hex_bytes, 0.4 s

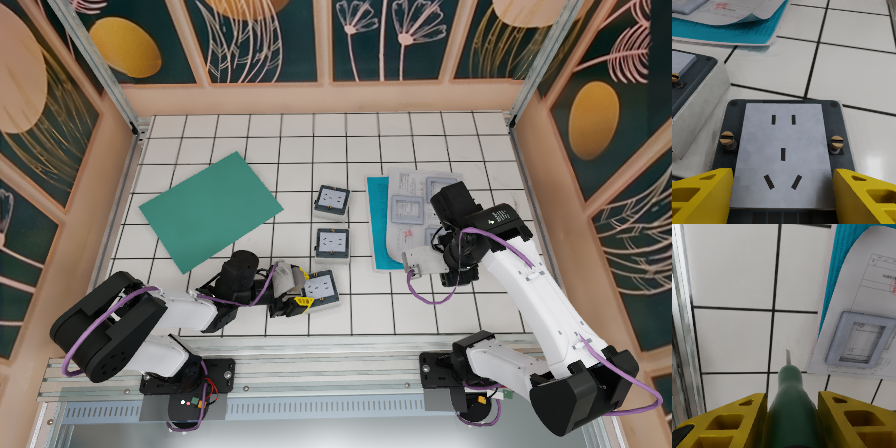R 223 760 317, -1 99 14, -14 -14 98, 26. L -72 885 319, 87 45 22, 25 0 -97, 50. Camera 933, 0 87 49, 100 0 0

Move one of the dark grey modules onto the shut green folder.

7737EA83781A7AF847FFF801807801800800800851
